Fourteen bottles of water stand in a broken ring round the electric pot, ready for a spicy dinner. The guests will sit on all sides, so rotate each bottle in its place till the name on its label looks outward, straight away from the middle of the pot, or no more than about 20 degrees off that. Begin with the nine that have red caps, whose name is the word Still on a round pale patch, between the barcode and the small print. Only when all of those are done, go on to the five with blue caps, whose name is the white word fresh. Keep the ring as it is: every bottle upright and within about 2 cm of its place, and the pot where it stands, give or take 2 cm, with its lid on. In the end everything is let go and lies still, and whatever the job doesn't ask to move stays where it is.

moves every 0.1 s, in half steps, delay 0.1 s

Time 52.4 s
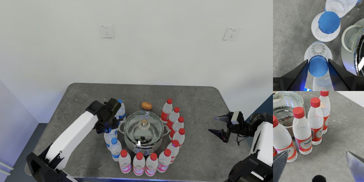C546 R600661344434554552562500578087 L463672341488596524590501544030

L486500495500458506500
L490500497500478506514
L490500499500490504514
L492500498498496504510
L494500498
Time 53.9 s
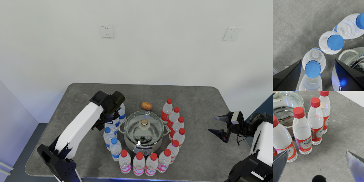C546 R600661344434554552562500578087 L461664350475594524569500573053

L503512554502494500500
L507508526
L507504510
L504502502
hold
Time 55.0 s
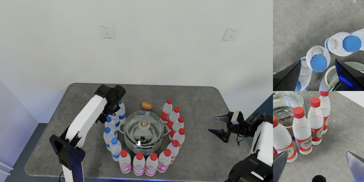C546 R600661344434554552562500578087 L461668357472594521558499581050

L496530500500470506494
L496514498500484504477
L496506496500492504480
L494500496500498502489
L496500498500498502495
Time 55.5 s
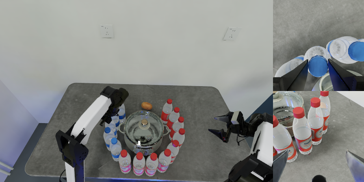C546 R600661344434554552562500578087 L461672357469593518548499588030

L496500498500498502495
L496500498500498502495
L496500502496516504505
L496500506494534506500
L500502506494556504500
L502502504496570500500
L510504499494580494500
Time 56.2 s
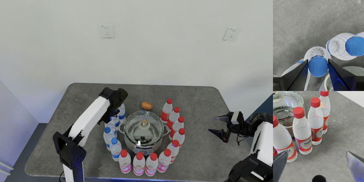C546 R600661344434554552562500578087 L461671358473593525569501572030

L518506499494586492500
L520504499496588492500
L520504499496588494500
L520504499498588496500
L518502499498588498500
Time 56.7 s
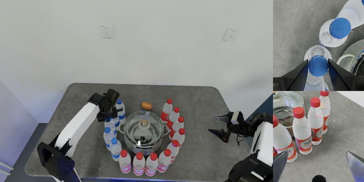C546 R600661344434554552562500578087 L462672359494594534598500518030

L516502497498588498500
L516502495500586498500
L514502491500586498500
L510502491500586498500
L509504487498586498500
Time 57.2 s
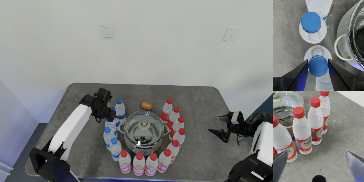C546 R600661344434554552562500578087 L463672358516594531590499456030

L509504485498586500500
L509502489498586498500
L511502489500586496500
L511502489500584496500
L513500489500582494500
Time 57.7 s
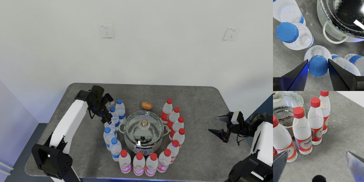C546 R600661344434554552562500578087 L463672357530594516547500412030

L509500489500566494500
L509500489498550494500
L510500491498528496515
L508500494498512496515
L508498498500504494510
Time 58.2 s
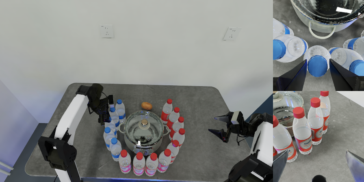C546 R600661344434554552562500578087 L464672356534594504517498402042

L508498500500504494500
L510496499500504494500
L510496499500502494500
L508496500
L506474502500492494500
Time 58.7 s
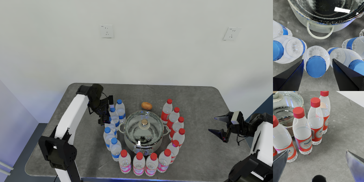C546 R600661344434554552562500578087 L464672356535594503516497401044

L504452502500484492500
L507452514501474486500
L509466526503466480500
L526478579507464478510
L543482626509466477510
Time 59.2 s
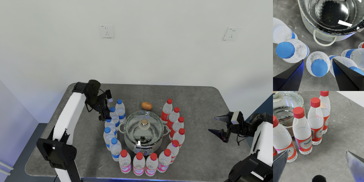C546 R600661344434554552562500578087 L467663362543589513534497406048

L550496640509468477506
L547504626507470480500
L531506594507476488500
L516512569508484496500
L504510536504492502500
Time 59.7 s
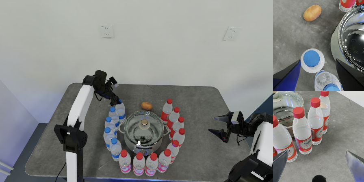C546 R600661344434554552562500578087 L475665388550583527551497414053

L499504518504496502500
L500500508
L500500506
L500500504
L500500504
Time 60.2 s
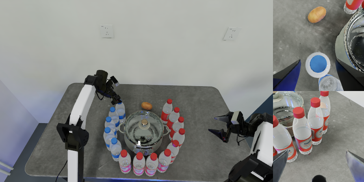C546 R600661344434554552562500578087 L475666390549582528552498415053

hold
hold
hold
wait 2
L502514504500496500496
L504532508502494500500
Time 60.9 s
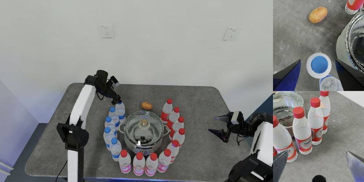C546 R600661344434554552562500578087 L475667390548583529553499415052

L504532508502496500492
L500524508504498500494
L500510506504500500477
L500502504502500500480
L500498502502500500489
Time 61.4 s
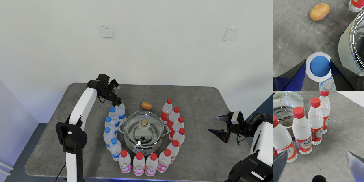C546 R600661344434554552562500578087 L476672391548582531555500416030

hold
hold
hold
L496500504500488502506
L492500504500478502500
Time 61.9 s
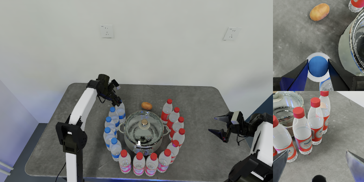C546 R600661344434554552562500578087 L476672391547582531556500417030

L492500506500460502500
L491500511500446502500
L491498511500436500500
L489498511502432500500
L487498511502430500500
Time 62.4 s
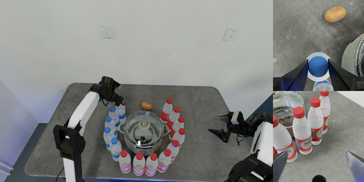C546 R600661344434554552562500578087 L475672391531583547583500444030

L487496511502432500500
L484500505500432500500
L482504499498432502500
L482502497500432502500
L484500499500432502500
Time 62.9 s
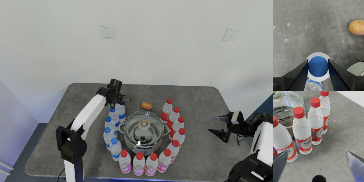C546 R600661344434554552562500578087 L474672391504583556600501490030

L482500501502432502500
L482500501502434504500
L480498501502446504500
L480498499502460506500
L480498499502476506515
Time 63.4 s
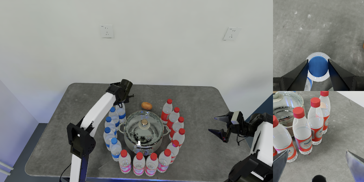C546 R600661344434554552562500578087 L474672391482583553595501531030

L484498499502488508515
L488500501500494506510
L492502500
L494502500
L494504500
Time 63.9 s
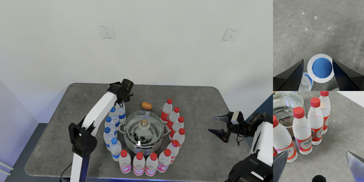C546 R600661344434554552562500578087 L472672391478582553593502536044

L494504500
L502484498496498496500
L508464496489498489500
L507466484485512491500
L500484470482526497500
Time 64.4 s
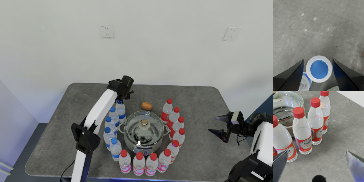C546 R600661344434554552562500578087 L473666391481584550593500536044

L478496433471498488510
L454492398464462472510
L451496409469462484506
L461500440482480497500
L485506473490496503500
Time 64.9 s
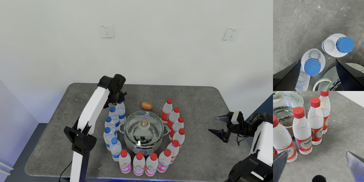C546 R600661344434554552562500578087 L465665376484594530588500547053

L493502488
L498496496
L498498496
L498496496
L500496498
hold
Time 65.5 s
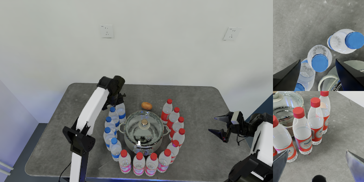C546 R600661344434554552562500578087 L464666374483594528588502548053

hold
hold
hold
L502516504504496500496
L504532508506492502500
L507532512508494502492
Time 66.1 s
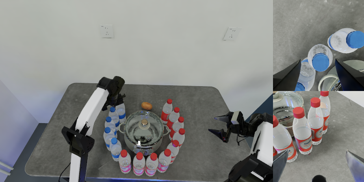C546 R600661344434554552562500578087 L464669374482594528587501549050

L505526510506496502494
L500512508504498502477
L500504506502500502480
L500502504502500502488
L500502502502500502495
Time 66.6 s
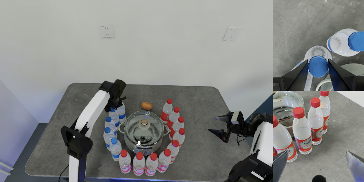C546 R600661344434554552562500578087 L465672375482594530586501551030

hold
hold
L504502502498520502506
L508504500496538502500
L512504499496564498500
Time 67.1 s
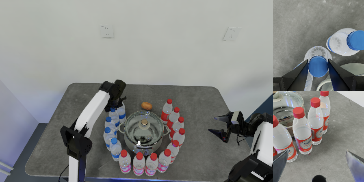C546 R600661344434554552562500578087 L465672375484593532591501542030

L516506499494578494500
L516504499496588496500
L516502497498592498500
L516502497498594498500
L514502497500594498500
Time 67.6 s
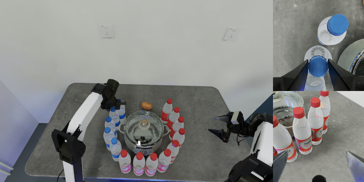C546 R600661344434554552562500578087 L466672376506594534598500482030

L513504489498594498500
L513506481496594498500
L511504481496594498500
L509504485498594498500
L509504487498592496500
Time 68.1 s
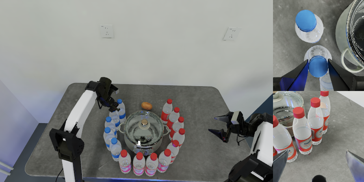C546 R600661344434554552562500578087 L467672375526594521564500423030

L511502487498590496500
L511502485498570494500
L511502485498552494500
L509502487496530494515
L507502490496514494515
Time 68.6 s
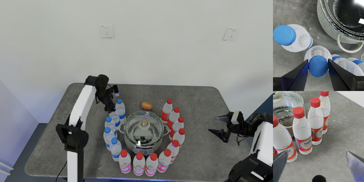C546 R600661344434554552562500578087 L468672375533594508522500403034

L508500492496506494510
L508500494498504494500
L508498494496502494500
L508500494496502494500
L506500496
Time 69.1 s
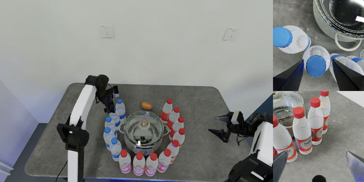C546 R600661344434554552562500578087 L468672374535594506520498402044

L504478498502496492500
L502458500503490488500
L496452502507480474500
L490460501508472464500
L440466471516476459516
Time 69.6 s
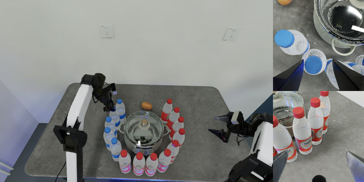C546 R600661344434554552562500578087 L468666373547588511530496405044

L395464444526484461516
L376466429530486462522
L382474432530484462514
L396484431524484463519
L398486427522482463512
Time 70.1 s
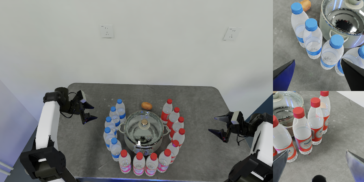C546 R600661344434554552562500578087 L439661357566566536547501412076

L423496440515486473511
L446504457509490485506
L477504477506498494500
L493500490
L504498496
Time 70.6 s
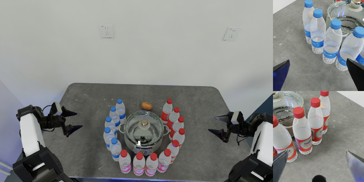C546 R600661344434554552562500578087 L427661349571554546554501416087

L504498498
L504498498
L504498498
L502498498
hold
hold
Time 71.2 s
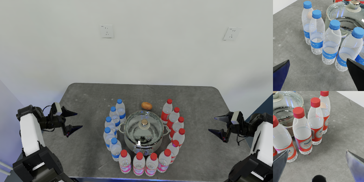C546 R600661344434554552562500578087 L427661348571554545554500416087

hold
hold
hold
hold
hold
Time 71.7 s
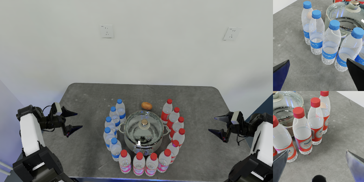C546 R600661344434554552562500578087 L427661348571554545554500416087

hold
hold
hold
hold
hold
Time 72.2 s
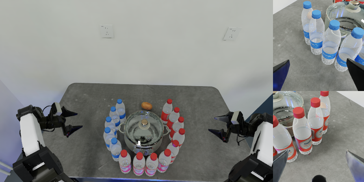C546 R600661344434554552562500578087 L427661348571554545554500416087

hold
hold
hold
hold
hold
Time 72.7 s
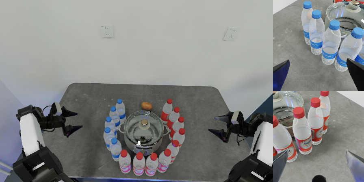C546 R600661344434554552562500578087 L427661348571554545554500416087

done
